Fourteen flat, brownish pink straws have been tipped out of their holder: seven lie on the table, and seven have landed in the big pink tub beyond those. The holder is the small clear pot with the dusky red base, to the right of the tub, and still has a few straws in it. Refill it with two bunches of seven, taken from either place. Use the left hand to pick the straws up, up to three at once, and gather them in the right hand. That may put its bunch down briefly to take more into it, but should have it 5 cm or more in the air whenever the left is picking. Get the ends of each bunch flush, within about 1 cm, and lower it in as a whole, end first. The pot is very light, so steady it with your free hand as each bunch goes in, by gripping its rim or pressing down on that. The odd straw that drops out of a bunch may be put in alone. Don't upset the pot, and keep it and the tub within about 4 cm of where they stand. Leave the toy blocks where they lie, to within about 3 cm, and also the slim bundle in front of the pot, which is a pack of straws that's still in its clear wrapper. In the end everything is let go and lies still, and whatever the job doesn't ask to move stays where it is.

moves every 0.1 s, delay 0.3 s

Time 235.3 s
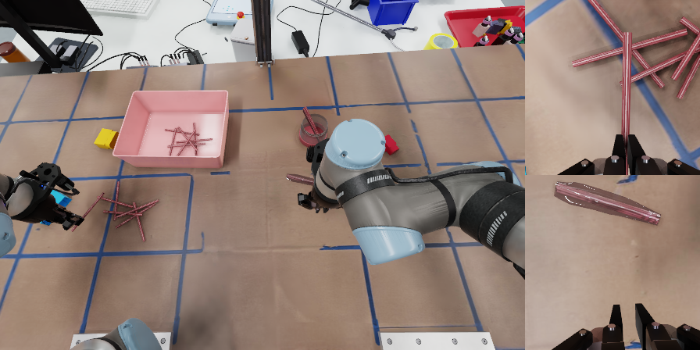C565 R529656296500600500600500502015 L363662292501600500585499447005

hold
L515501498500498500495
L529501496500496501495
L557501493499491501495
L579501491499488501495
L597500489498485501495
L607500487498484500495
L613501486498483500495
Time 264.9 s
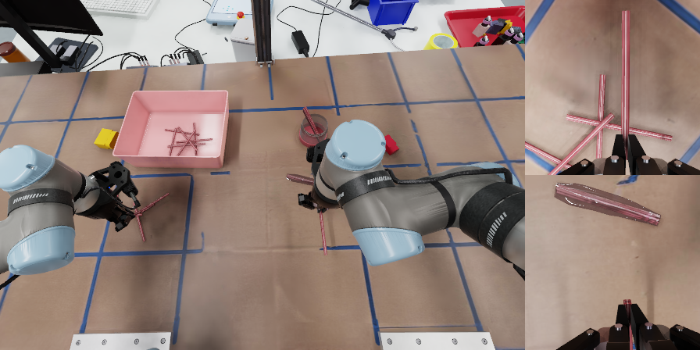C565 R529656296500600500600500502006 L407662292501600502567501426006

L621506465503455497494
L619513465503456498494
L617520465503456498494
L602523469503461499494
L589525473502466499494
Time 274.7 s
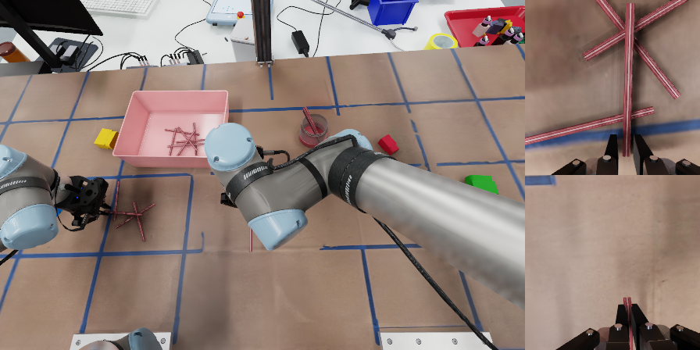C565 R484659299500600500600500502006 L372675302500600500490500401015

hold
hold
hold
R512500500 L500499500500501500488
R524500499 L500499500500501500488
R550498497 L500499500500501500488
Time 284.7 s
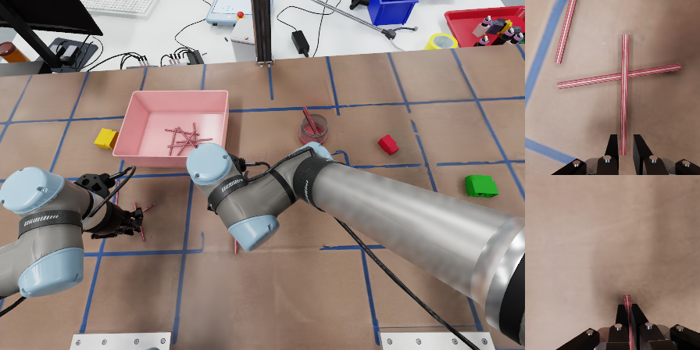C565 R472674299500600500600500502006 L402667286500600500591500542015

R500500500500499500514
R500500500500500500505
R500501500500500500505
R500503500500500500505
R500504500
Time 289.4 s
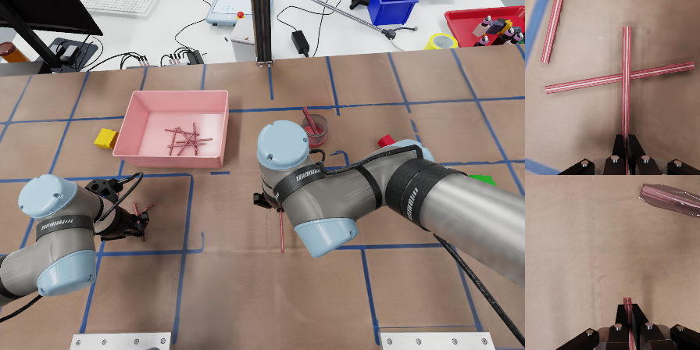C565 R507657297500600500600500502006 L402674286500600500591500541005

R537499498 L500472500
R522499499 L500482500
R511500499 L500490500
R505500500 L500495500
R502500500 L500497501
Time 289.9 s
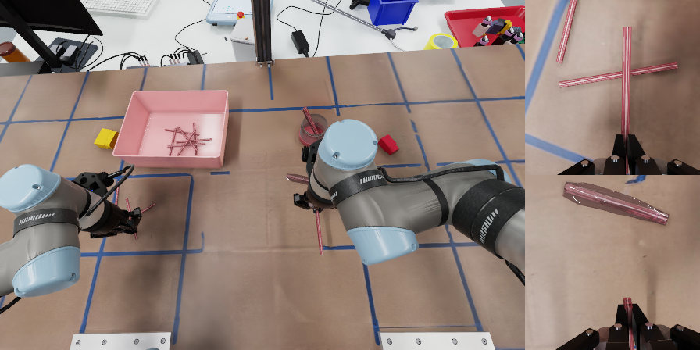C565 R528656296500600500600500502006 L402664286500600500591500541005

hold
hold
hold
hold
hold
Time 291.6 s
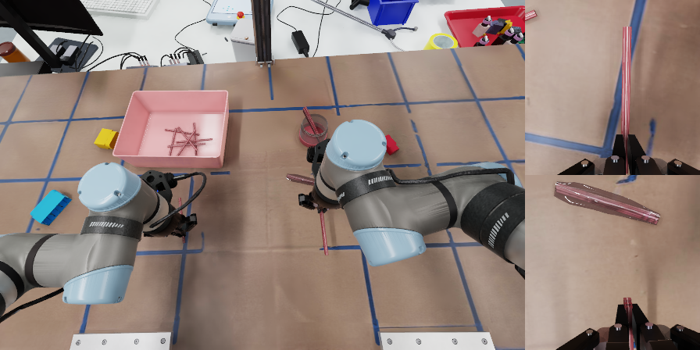C565 R530656296500600500600500502006 L445663282500600497598500518005

L556528492499510500495
L535528494499506500495
L519523497500503500495
L509519498
L505513499
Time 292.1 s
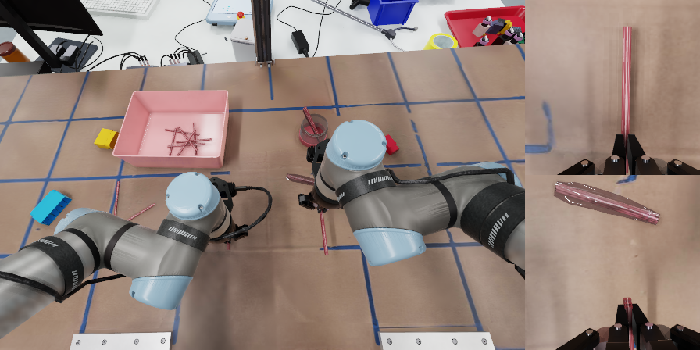C565 R530656296500600500600500502006 L469669279500600496600500504005

L502508498
L501505498
L500503498
L500502498
L500502499
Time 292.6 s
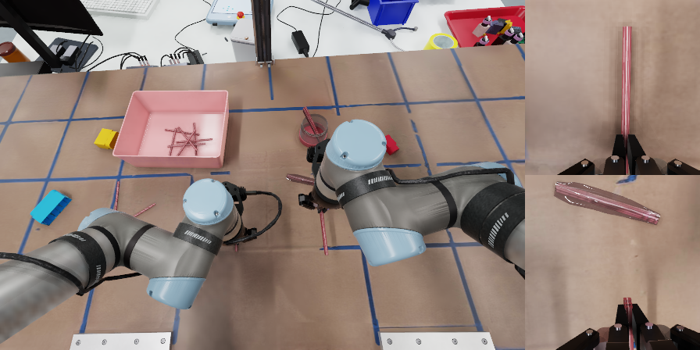C565 R530656296500600500600500502006 L472674279500600496600500503005

hold
hold
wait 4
L500498500500500500514
L500497500500500500510
L495486502500496500510
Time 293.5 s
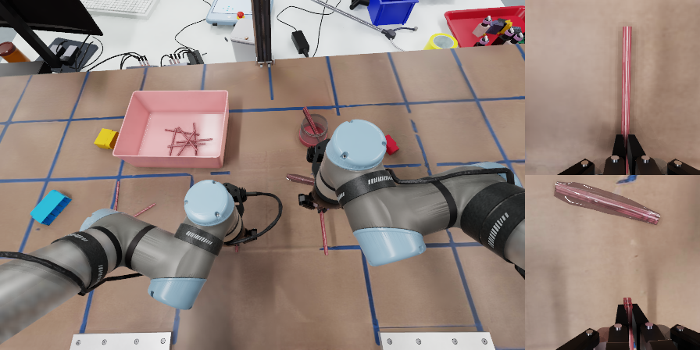C565 R530656296500600500600500502006 L472675278500600496600500502005

L491474505500492500510
R497501500 L467464516502470500500
R494502500 L444457527503450501500
R468507499 L422455536503430501500
R442512499 L407455541504417502500
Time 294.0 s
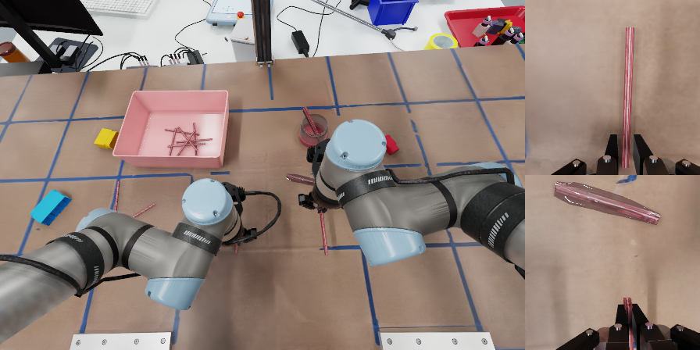C565 R530656296500600500600500502006 L471672278500600495600501505015

R416518499 L396463544503409502500
R398522499 L389470546502405501500
R390524498 L386477548501404501500
R387525498500499500493 L383481549501403500500
R398527497 L387484547500407500500
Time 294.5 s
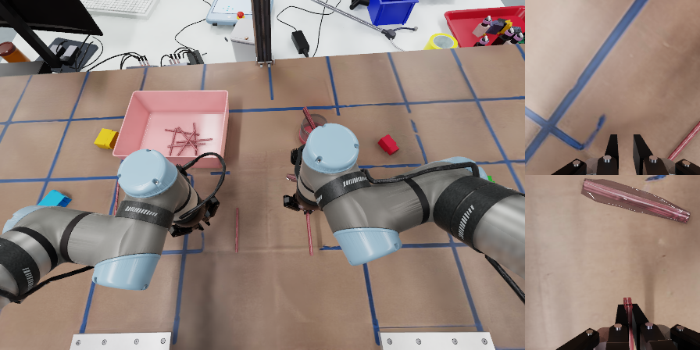C565 R518659296500600500600500502006 L449660289500600499572501569015

R410528497 L392486545500410500500
R431526497 L411490537500427500500
R447524498 L429492529500442500500
R466517498 L453494519500462500500
R480511499 L471496512500477500500
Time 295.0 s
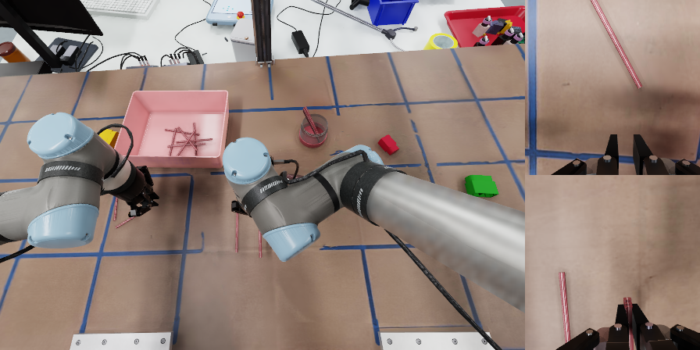C565 R487666296500600500600500503006 L416655304500600499483501598015

R489506500 L484498506500487500500
R495503500 L492499503500494500500
R497502500 L496499502500497500500
L498499501
L499499501
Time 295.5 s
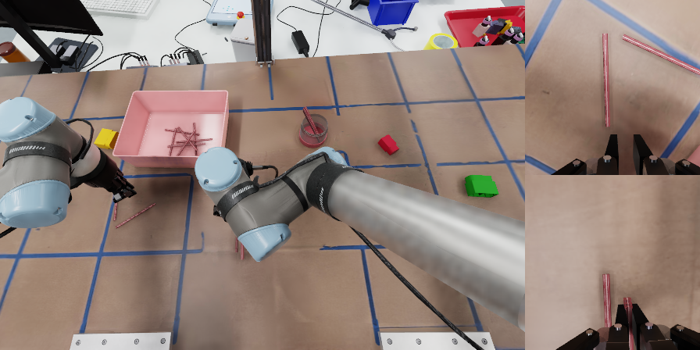C565 R477671295500600500600500503006 L402653309500600500446501584015

hold
hold
hold
hold
R497500505 L502509497
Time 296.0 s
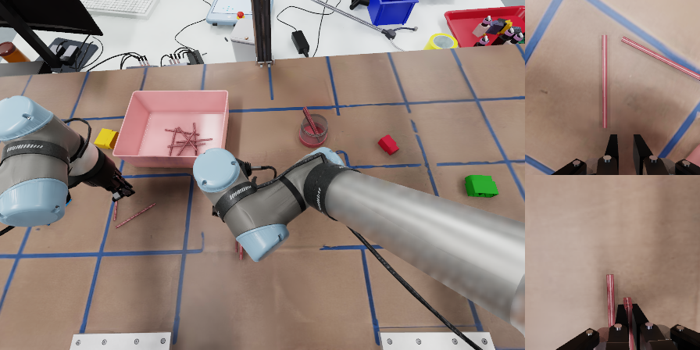C565 R476671295500600500600500503006 L401653310500600500444501583015

R492501509 L503518494
R488502513 L506533488
R486504515 L508545484
R489506512 L508543484
R492506508 L507538486
R495505504 L505526490
R498504502 L504517493
R499502501 L503509496
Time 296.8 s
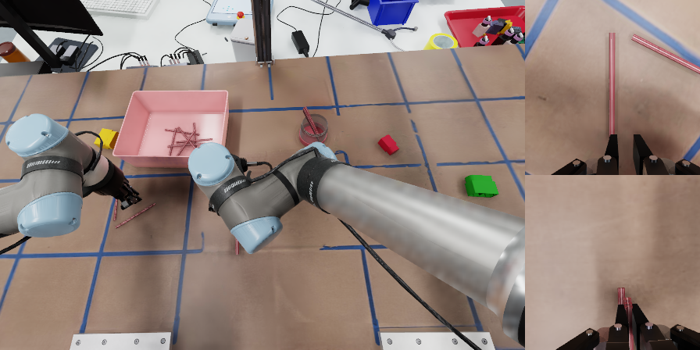C565 R473672299500600500600500503006 L402663306500600500444501583015

R499502500 L502505497
L501503498
L501502499
hold
hold
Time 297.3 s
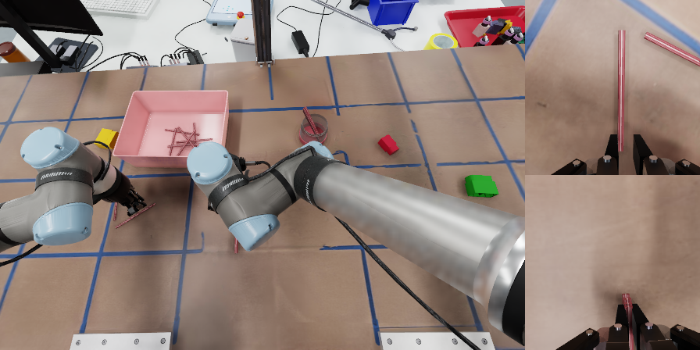C565 R472673299500600500600500503006 L403667305500600500444501583015

hold
hold
R500499500500500500514
R500499500500500500505
R500501500500500500505
R500502500500500500505
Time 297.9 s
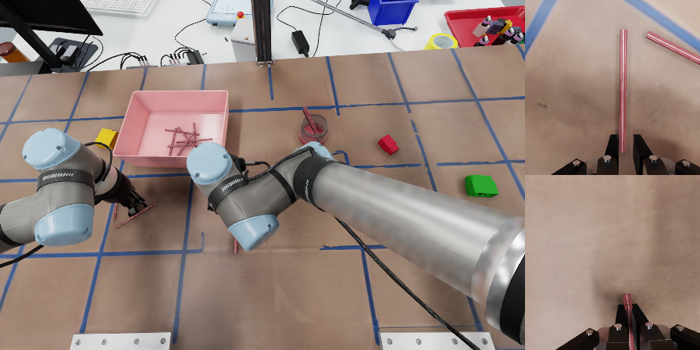C565 R472673299500600500600500503006 L403668304500600500444501583015

R500503500
R500504500
R500504500
R501503500
R501502500
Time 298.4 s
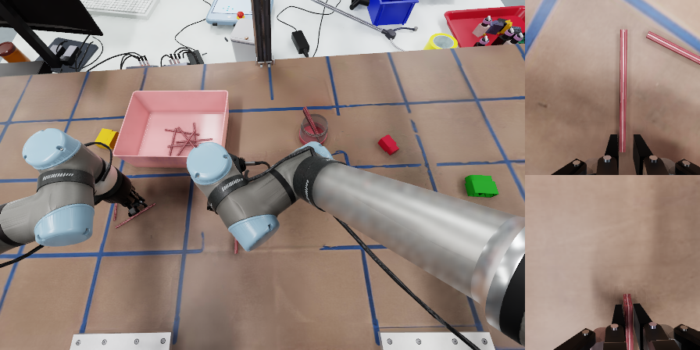C565 R472674299500600500600500503011 L403668304500600500444501583015

R501502499
R501502499
hold
hold
hold
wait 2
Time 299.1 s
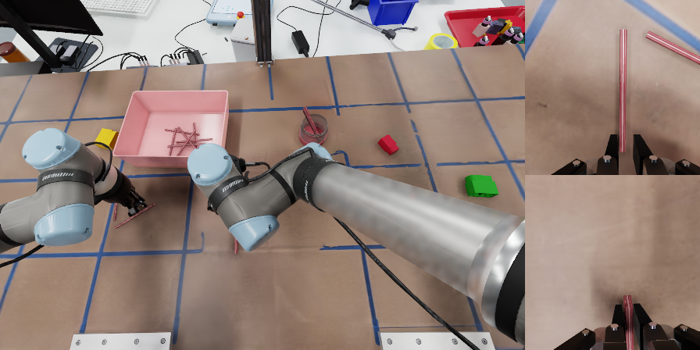C565 R472674299500600500600500503011 L403667305500600500444501583015

hold
R500499501500500500491 L500504499
R500499501500500500491 L500508499
R500498501500500500491 L500515499
R500498500 L501520498
R502487500 L501521498
R505476500 L501519499
R520461499 L501515499
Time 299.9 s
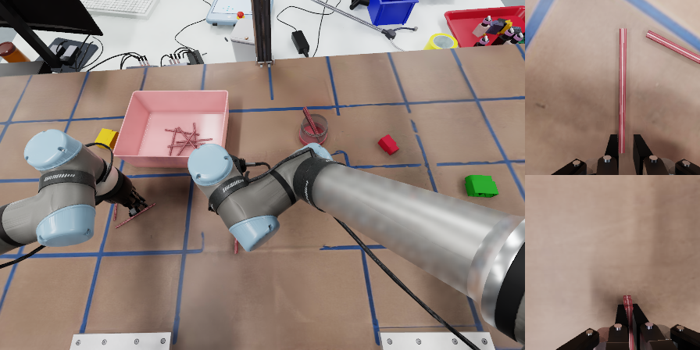C565 R472675299500600500600500503007 L403669305500600500444500583015

R535451498 L500511499
R539453497 L500508499
R539460496 L500505499
R528472497 L500503499
R518482498 L501502499
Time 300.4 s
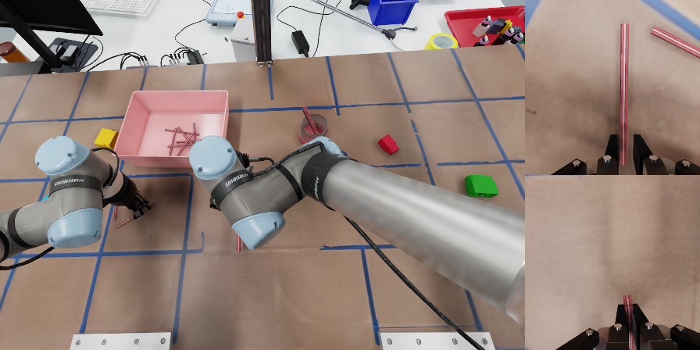C565 R476667299500600500600500503007 L403674305500600500444500583015

R510490499 L501502499
R505495499 L501502499
R502497499
hold
hold
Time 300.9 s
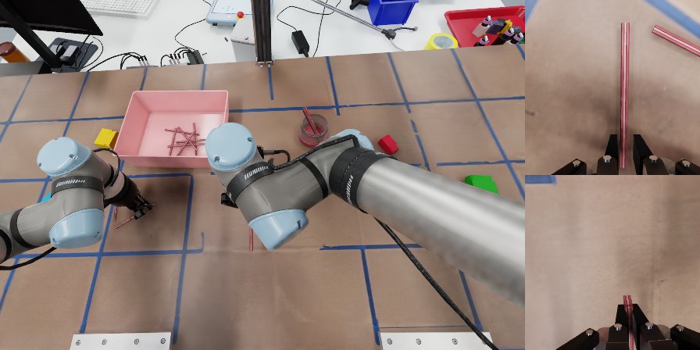C565 R484659299500600500600500503007 L403674304500600500444500583015

hold
hold
hold
R512500500 L499499500500500500488
R524500499 L499499500500500500488
R550498498 L499499500500500500488
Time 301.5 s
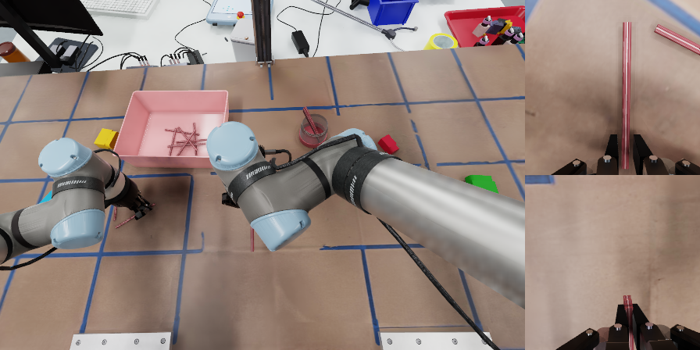C565 R485658298500600500600500503007 L404675304500600500444501583015

R572497497
R589496496 L499495500
R599496495 L499491500
R597496495 L499478501
R592496495 L500466501
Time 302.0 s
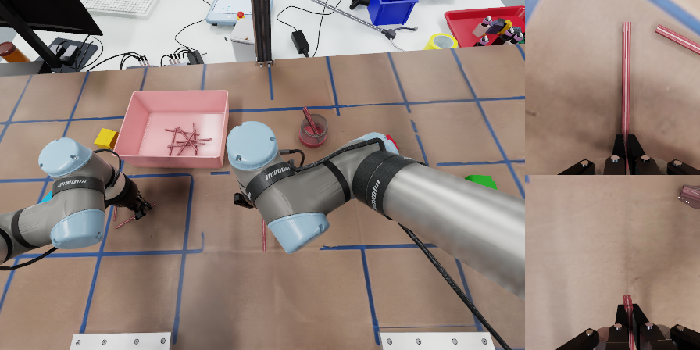C565 R495658298500600500600500503007 L404675304500600499444501583005

R574497496 L500462501
R557498497 L500462501
R537499498 L500472500
R522499499 L500481500
R512499499 L500490500
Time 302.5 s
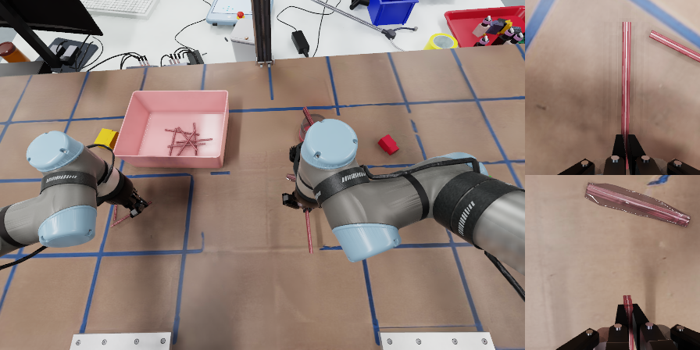C565 R524657297500600500600500503007 L403667304500600499444501583005

R506500500 L500495501
R503500500 L500497501
hold
hold
hold
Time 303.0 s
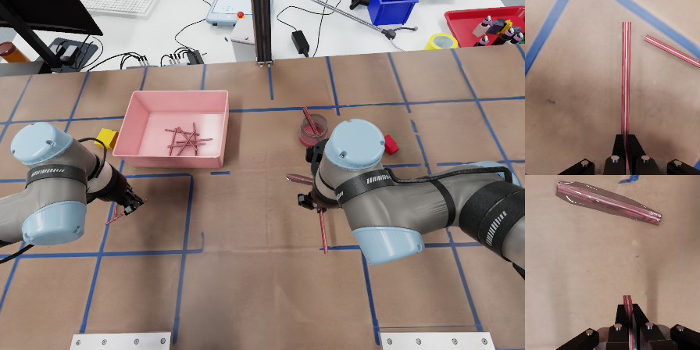C565 R529656296500600500600500503007 L403663304500600499444501583005

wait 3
L515501499500494500495
L530501497500488500495
L558501495500476500495
L581501492500467500495
L599501490500459500495
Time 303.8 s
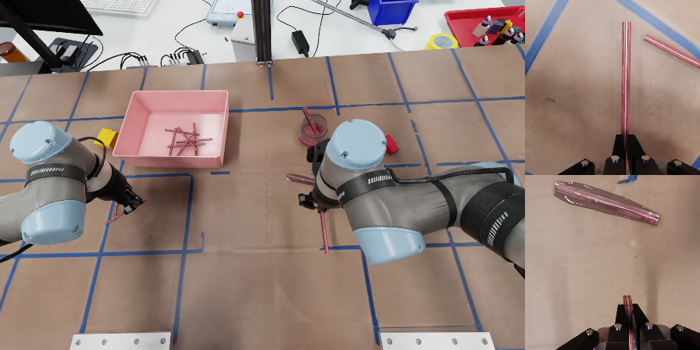C565 R530656296500600500600500503007 L404662304500600500443501582005

L610501488500455500495
L615503488500453500495
L617505488500452500495
L614513488500453500495
L610520488500454500495
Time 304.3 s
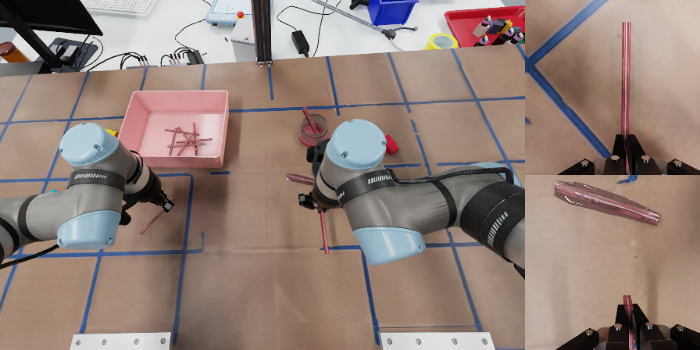C565 R530656296500600500600500503007 L432662302500600500416500554005

L593525490500461500495
L578528491500467500495
L553529493500478500495
L533529496500486500495
L518524497500492500495
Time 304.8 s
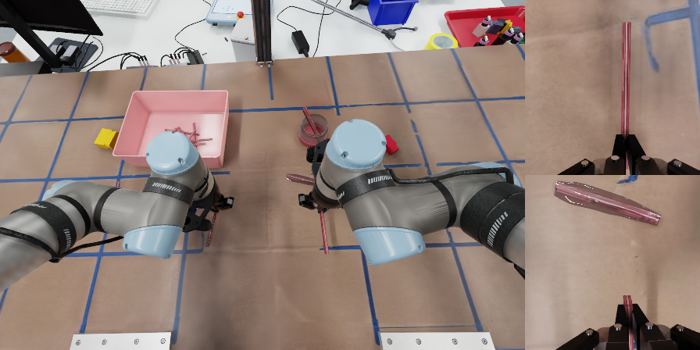C565 R530656296500600500600500503007 L464667299500600500401500510005

L508519499500496501495
L503512499
L501508499
L500505499
L500503499
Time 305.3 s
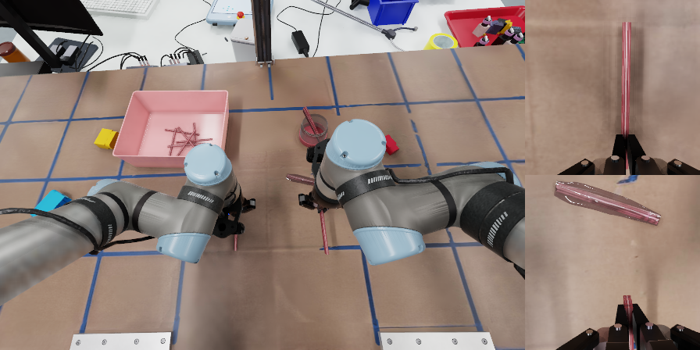C565 R530656296500600500600500503007 L472673298500600500400500498005

L500502499
hold
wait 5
L500499500500500499514
L500498500500500499510
L497488501500500499510
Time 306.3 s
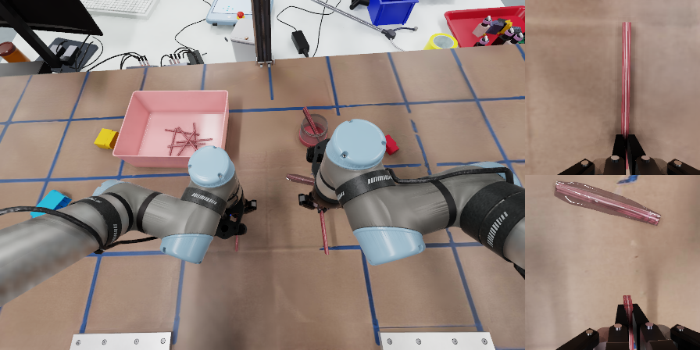C565 R530656296500600500600500503007 L472675298500600500400500498005

L494478502500500500510
L470469508500499500500
L447464515
L424462521500497500500
L408461524500496500500
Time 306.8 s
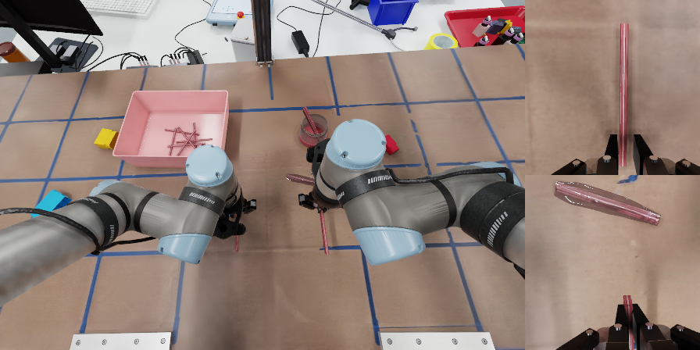C565 R530656296500600500600500503007 L471672298500600500400500498015

R493501500 L398465526500496500500
R486503500 L392468527500496500500
R459509500 L389474528500496500500
R434514499 L386480528500496500500
R411519499 L385484529500495500500
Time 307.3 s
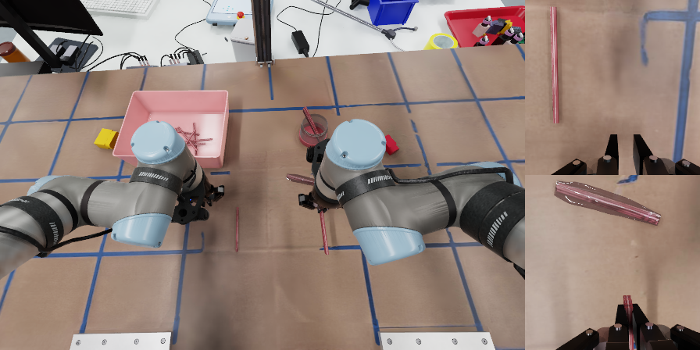C565 R529657296500600500600500503007 L446661305500600500400500494015

R396522498 L384486530500495500500
R392523498 L383488530500495500500
R392524497 L383489530500496500500
R404526497 L389490528500496500500
R417527497 L394491526500496500500
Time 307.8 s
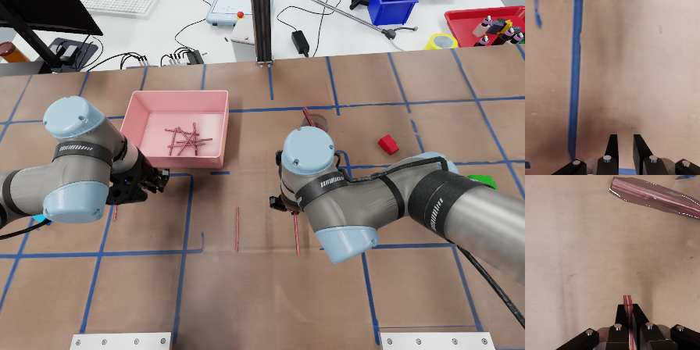C565 R506661296500600500600500503007 L412656314500600500401500490015

R436525497 L414492521500497500500
R452522498 L432494516
R469516499 L455496511
R481510499 L473497507
R490506500 L485498504
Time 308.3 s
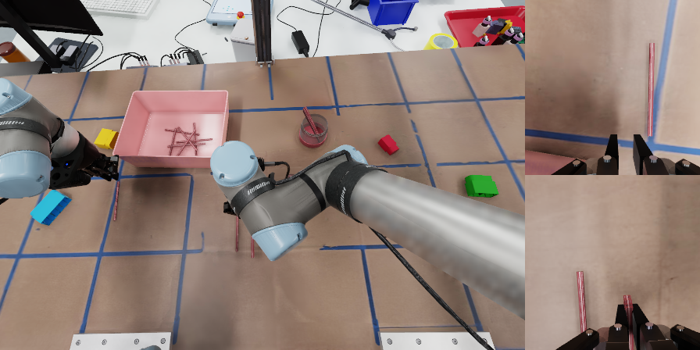C565 R481669295500600500600500503007 L382654322500600500401500486015

R495503500 L492499502
R498502500 L496499501
L498499501
hold
hold
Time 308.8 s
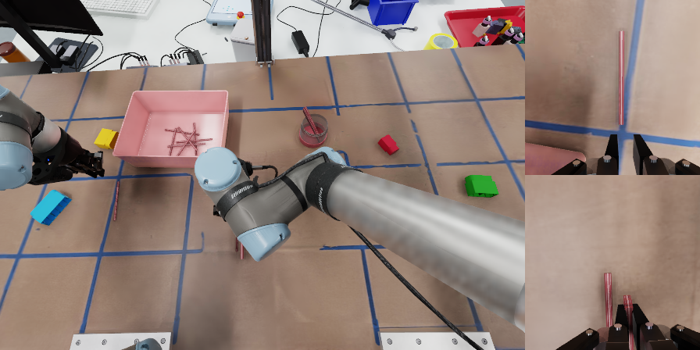C565 R476671295500600500600500503007 L375653323500600500401500486015

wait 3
R495500505 L500509499
R491500510 L501518498
R487501514 L501533496
R485503515 L502545494
R488504512 L502544494
R492506508 L502539495
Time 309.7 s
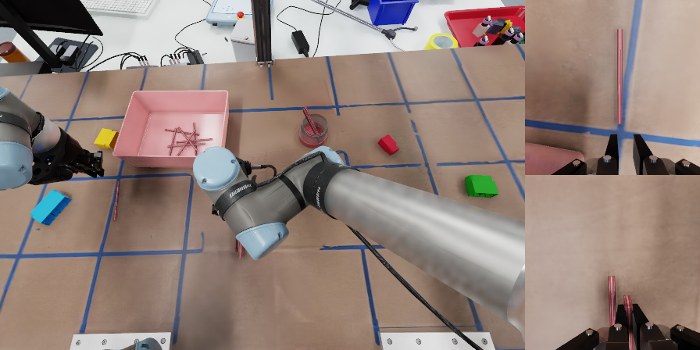C565 R475671297500600500600500503007 L375655323500600500401500486015

R496505504 L502527496
R498504502 L501517497
R499502501 L501509498
L501505498
L500502499
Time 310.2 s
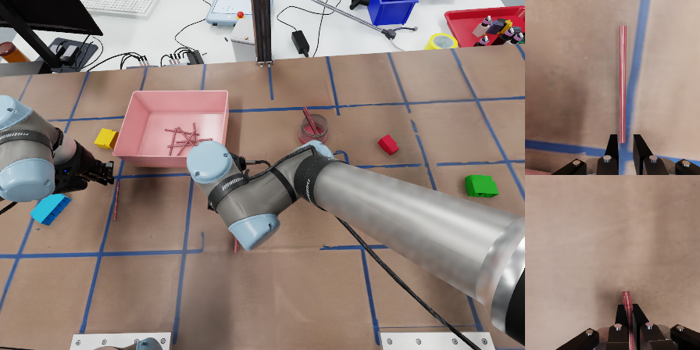C565 R472673300500600500600500503007 L375666322500600500401500486015

hold
hold
hold
hold
hold
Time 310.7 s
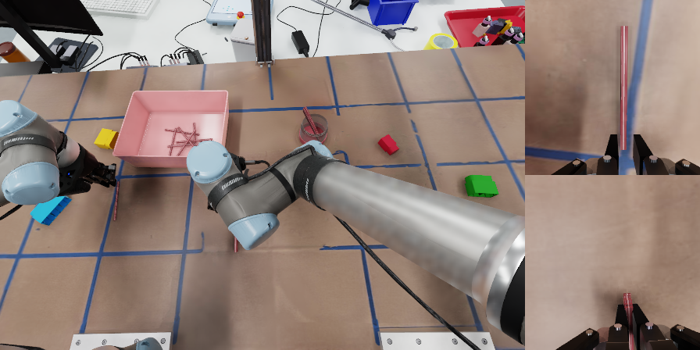C565 R472673300500600500600500503007 L375668322500600500401500486015

hold
L500498501
L500498501
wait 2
R500500500500501500514
R500500500500501500505
R500502500500501500505
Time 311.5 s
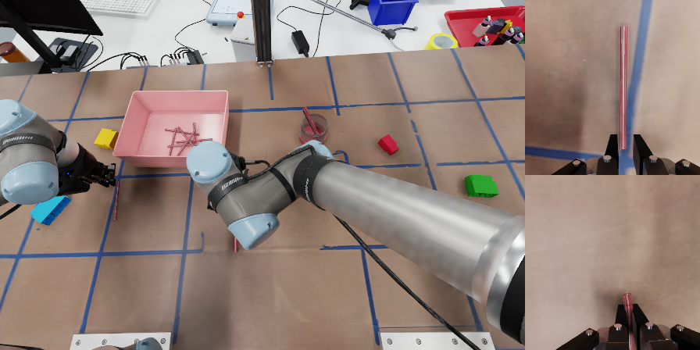C565 R472673300500600500600500503007 L375667322500600500401500486015

R500503500500501500505
R500505500
R500505500
R500505500
R501504499
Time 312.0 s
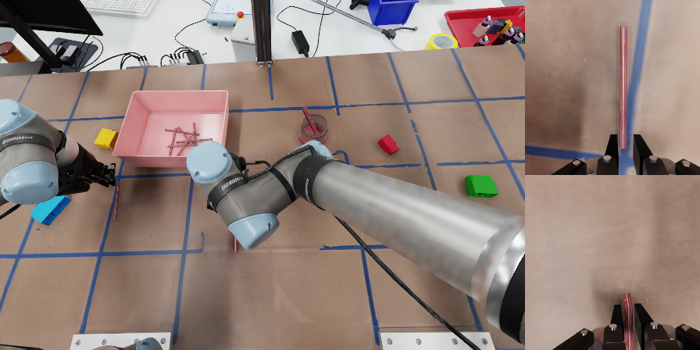C565 R472673300500600500600500502011 L375667322500600500401500485015

R501503499
R501502499
hold
hold
R500501500500499500491 L500505500
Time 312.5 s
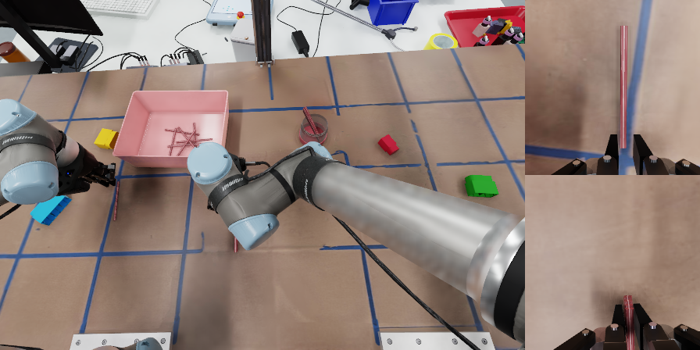C565 R472674300500600500600500502011 L375667322500600500401500486015

R500500500500499500491 L500509500
R500499500500499500491 L500516500
L500520500
R503487500 L500521500
R506476500 L500520500
R521462498 L500515500
R536451498 L500511500
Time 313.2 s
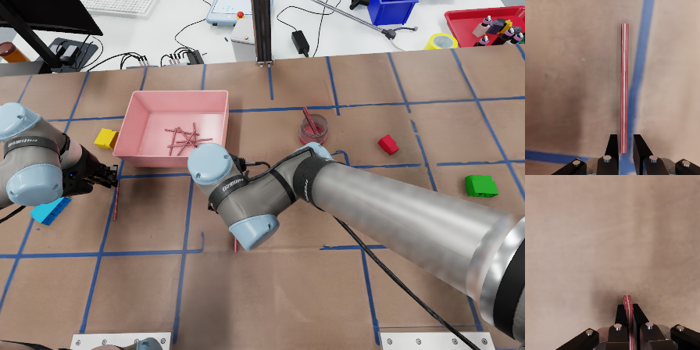C565 R472674300500600500600500503007 L375671322500600500401500486015

R540454497 L500507500
R539459497 L500504500
R528472498 L500503500
R518482498
R510490499
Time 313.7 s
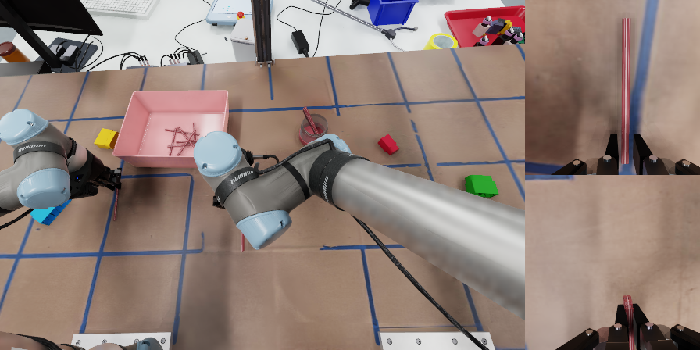C565 R480663299500600500600500503007 L375675322500600500401500486015

R505494500
R502497500
R501498500
hold
hold
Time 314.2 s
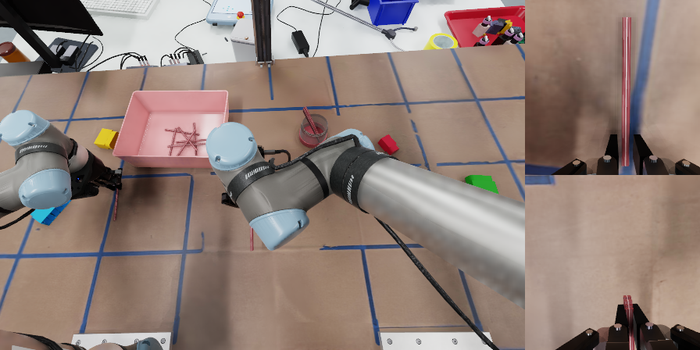C565 R484659299500600500600500503007 L375675322500600500401500486015

hold
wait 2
R512500499 L500499500500499500488
R525499499 L500499500500499500488
R550498497 L500499500500499500488
R571496497
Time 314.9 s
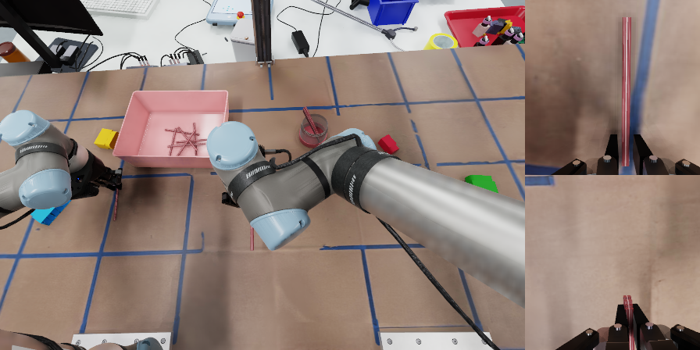C565 R485658299500600500600500503007 L375675322500600500401500486015

R588496495 L500495500
R598496494 L500491500
R596496494 L500478500
R591496494 L499466501
R573497495 L499462501
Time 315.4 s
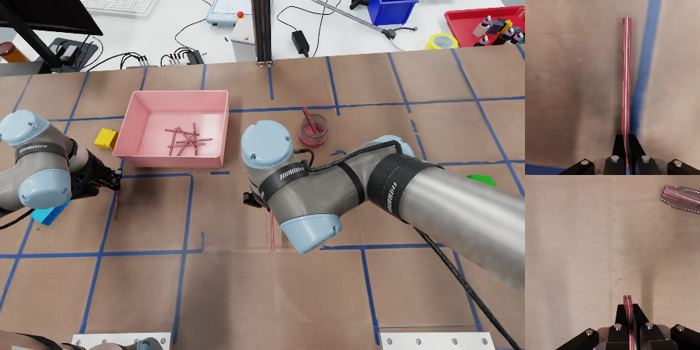C565 R500658298500600500600500502007 L376675322500600499401500485005

R557498496 L499462501
R537499497 L499472501
R522499498 L500481500
R511500499 L500489500
R505500500 L500495500
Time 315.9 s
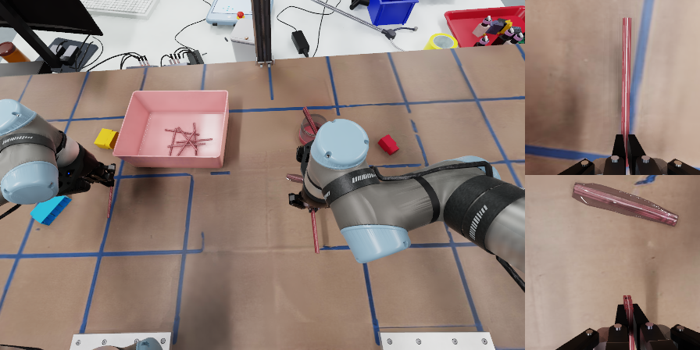C565 R527657296500600500600500502007 L376665322500600499401500485005

R502500500 L499497501
hold
hold
hold
hold
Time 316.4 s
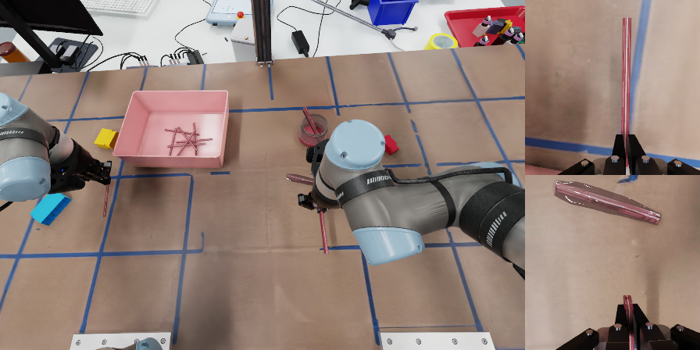C565 R530656296500600500600500502007 L376663322500600499401500485005

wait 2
L515501496
L529501492500501500495
L557501486500502500495
L581501480500503500495
L598501476500504500495
L609501473500504500495
L614500472500505500495
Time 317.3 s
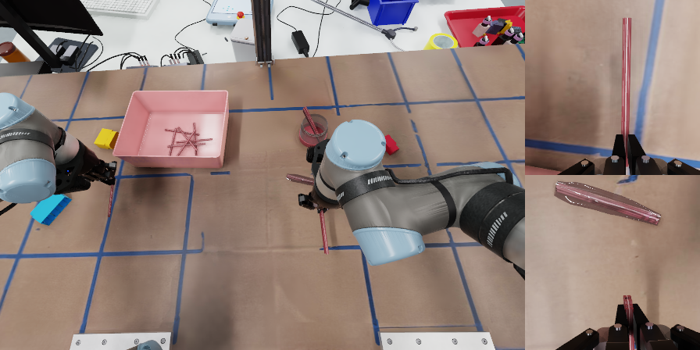C565 R530656296500600500600500503007 L384662320500600500401500486005

L616500471500505500495
L617501470500505500495
L617501470500504500495
L617506470500504500495
L617511469500504500495
